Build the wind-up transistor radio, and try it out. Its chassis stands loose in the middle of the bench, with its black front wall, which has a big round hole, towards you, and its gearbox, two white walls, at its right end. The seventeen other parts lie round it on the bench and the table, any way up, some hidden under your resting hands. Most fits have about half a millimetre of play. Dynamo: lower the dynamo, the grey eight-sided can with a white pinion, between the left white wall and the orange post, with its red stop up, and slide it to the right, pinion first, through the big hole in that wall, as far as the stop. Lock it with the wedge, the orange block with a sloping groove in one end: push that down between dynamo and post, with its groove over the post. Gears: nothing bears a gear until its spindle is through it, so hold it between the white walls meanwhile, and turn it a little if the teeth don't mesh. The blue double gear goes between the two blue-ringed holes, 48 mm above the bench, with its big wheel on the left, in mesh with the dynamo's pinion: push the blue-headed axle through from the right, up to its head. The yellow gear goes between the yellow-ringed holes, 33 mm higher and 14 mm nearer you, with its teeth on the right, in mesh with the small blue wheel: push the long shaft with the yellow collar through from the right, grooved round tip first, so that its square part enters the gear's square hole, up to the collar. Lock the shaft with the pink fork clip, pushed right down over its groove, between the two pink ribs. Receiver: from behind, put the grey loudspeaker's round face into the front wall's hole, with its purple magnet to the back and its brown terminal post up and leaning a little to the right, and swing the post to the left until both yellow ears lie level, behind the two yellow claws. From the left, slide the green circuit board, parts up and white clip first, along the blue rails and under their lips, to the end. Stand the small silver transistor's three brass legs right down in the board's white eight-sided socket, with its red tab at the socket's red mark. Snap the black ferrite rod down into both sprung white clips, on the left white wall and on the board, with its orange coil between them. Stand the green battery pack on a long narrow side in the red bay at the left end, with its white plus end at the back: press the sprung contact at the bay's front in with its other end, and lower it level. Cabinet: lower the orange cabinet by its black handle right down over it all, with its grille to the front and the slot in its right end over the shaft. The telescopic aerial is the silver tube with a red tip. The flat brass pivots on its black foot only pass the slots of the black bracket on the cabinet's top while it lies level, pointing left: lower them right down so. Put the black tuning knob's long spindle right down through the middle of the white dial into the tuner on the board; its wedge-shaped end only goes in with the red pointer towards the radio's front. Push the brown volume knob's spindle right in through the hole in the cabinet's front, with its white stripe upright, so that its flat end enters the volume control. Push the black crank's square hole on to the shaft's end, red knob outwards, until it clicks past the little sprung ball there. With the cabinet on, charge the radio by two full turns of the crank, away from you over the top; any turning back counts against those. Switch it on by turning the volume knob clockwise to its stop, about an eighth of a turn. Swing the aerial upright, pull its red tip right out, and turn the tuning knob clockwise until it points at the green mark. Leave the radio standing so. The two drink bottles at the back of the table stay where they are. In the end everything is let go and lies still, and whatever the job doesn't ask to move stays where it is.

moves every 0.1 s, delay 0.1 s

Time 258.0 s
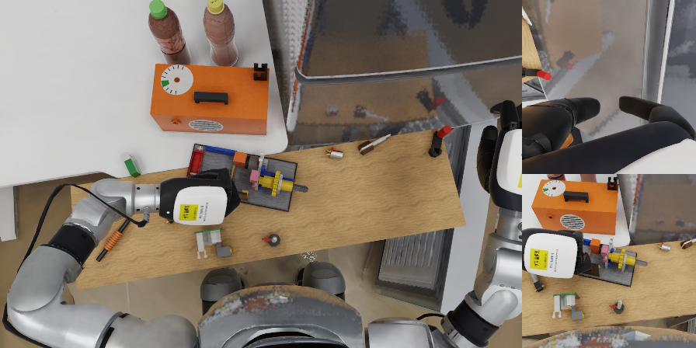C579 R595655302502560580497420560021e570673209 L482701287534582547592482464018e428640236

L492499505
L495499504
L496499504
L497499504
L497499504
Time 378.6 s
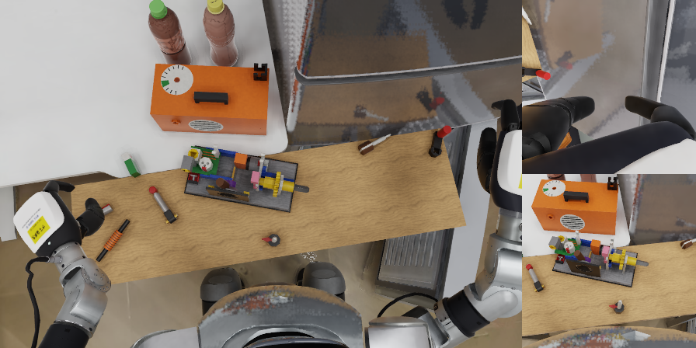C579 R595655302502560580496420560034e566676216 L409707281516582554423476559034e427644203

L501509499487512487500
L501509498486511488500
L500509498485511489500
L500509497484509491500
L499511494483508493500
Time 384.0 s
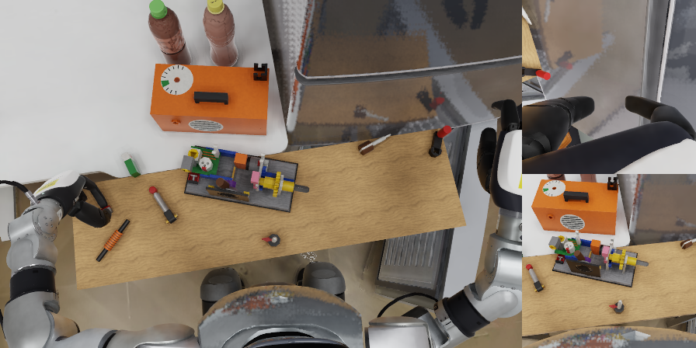C579 R595655302502560580496420560034e566676216 L416723277550585485454541579011e426647223

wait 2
L500500499500500500509
hold
L500498500
L500497499
L500494499
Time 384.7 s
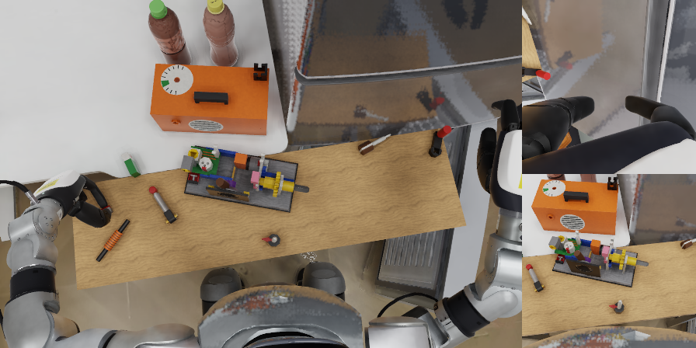C579 R595655302502560580496420560034e566676216 L416723277550585485454540579011e426647222

L500492500
L499492501
L500493504
L500494504
L500495503
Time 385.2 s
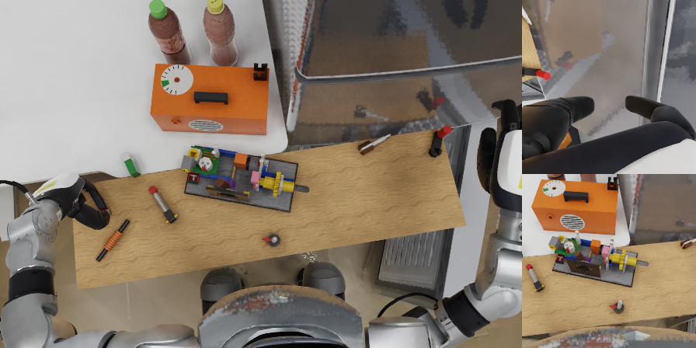C579 R595655302502560580496420560035e566676216 L415722275549586483454541579011e426646222

L500495504
L500495504
L500496503
L501497502
L500498502
hold
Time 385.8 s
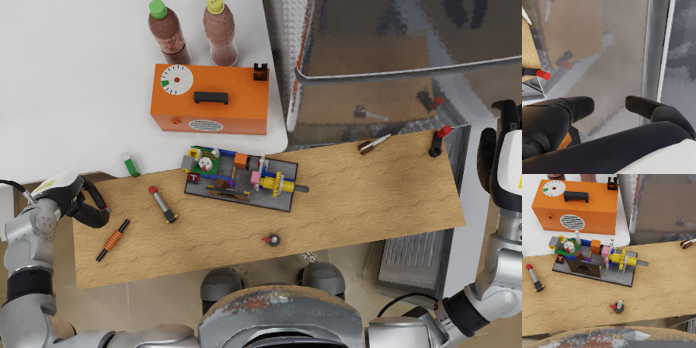C579 R595655302502560580496420560035e566676216 L415721276550586485454541579011e426645221

hold
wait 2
L499500501505500504500
L499499503511500507500
L500497506516501509500
L501495511518501509500
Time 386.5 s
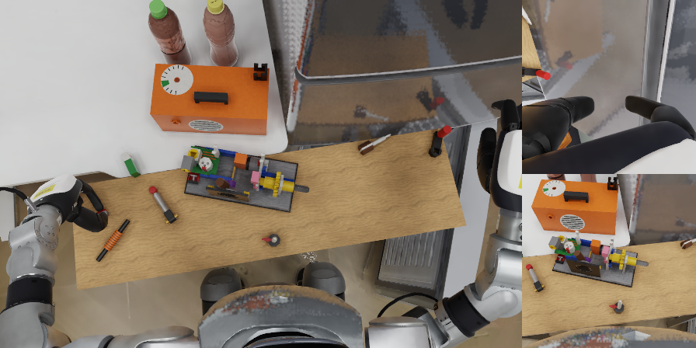C579 R595655302502560580496420560035e566676216 L414722275543590492452531582011e425644218

L500494513519501510500
L499494512519500510500
L498494511518501511514
L497494510518501511500
L497495508517501512493
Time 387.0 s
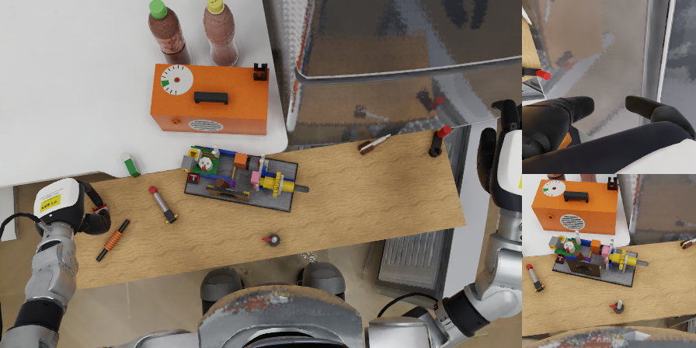C579 R595655302502560580496420560035e566676216 L414721278530594515449502586012e426643211

L498497506517501511492
L498497506517501512500
L498498504516502512500
L499500501515502512500
L499501500515502512500
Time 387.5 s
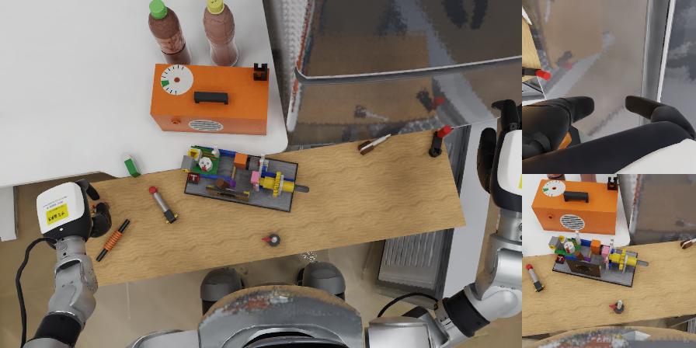C579 R595655302502560580496420560035e566676216 L413719281515591538451473583008e428648206

L498502499515501512500
L497502499515501512500
L499501500515502512500
L500502499515503512500
L503504497508503509500
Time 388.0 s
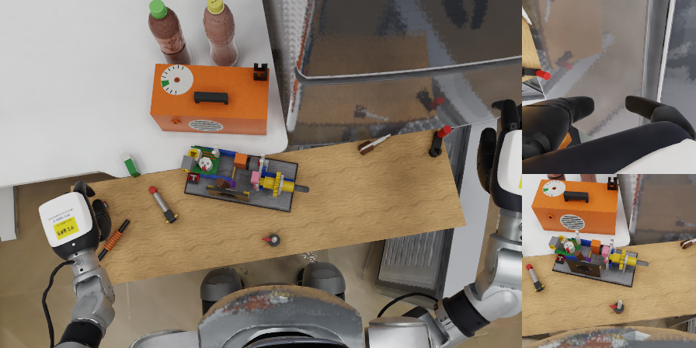C579 R595655302502560580496420560035e566676216 L410718283499580560457445572008e432657204

L504505495502502505500
L506506494
L506506495
L507506495
L507506495
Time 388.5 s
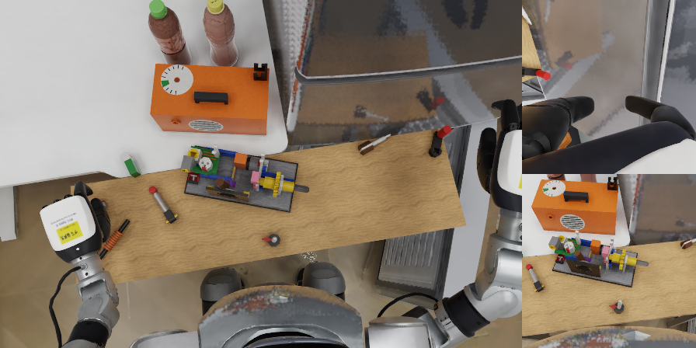C579 R595655302502560580496420560035e566676216 L410717283496578563460441570008e433660204

L506506496
L505506497
L504505497
L504505497
L503505498
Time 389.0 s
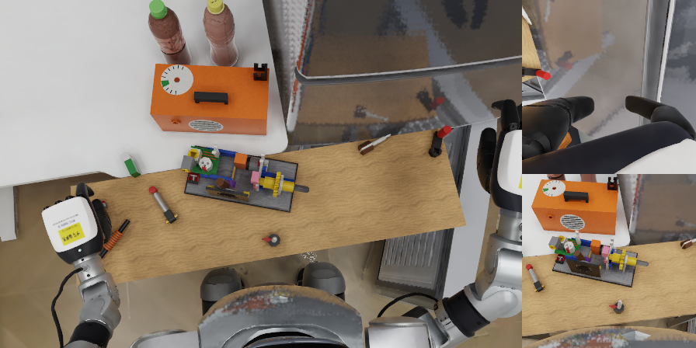C579 R595655302502560580496420560035e566676216 L410717283496578563462440571008e433660204

L503504498
L502504498
L502501499
L501498499500500499500
L500495500
L499492502501500500500
L498490501494499498540
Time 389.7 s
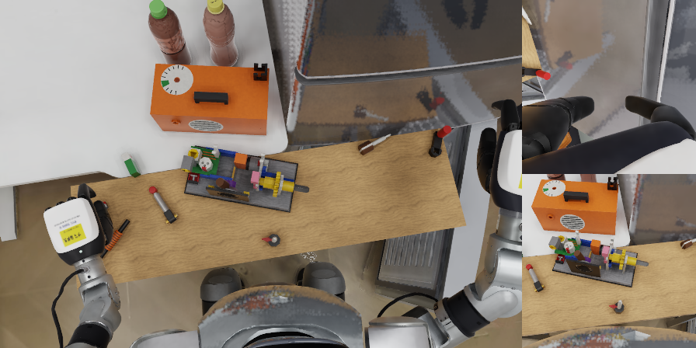C579 R595655302502560580496420560035e566676216 L412718282497579562462442572008e432657204

L497489499487499495540
L498489498482499492531
L499491498481498490516
L498490499482497491509
L498487502484497491505
